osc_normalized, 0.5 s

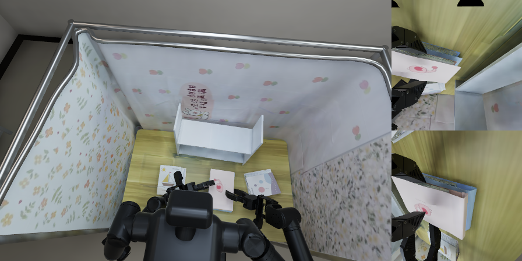R 211 -227 64, 38 62 -68, -27 78 56, 63. L 240 -108 72, 33 -79 -52, 20 -48 86, 60. Camera 33 -16 1280, 41 2 -91, 9 -100 2

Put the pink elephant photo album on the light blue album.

[-0.001, -0.004, -0.002, -0.002, -0.004, 0.001, -0.12, 0.000, -0.004, -0.001, -0.011, 0.001, -0.008, -0.10]
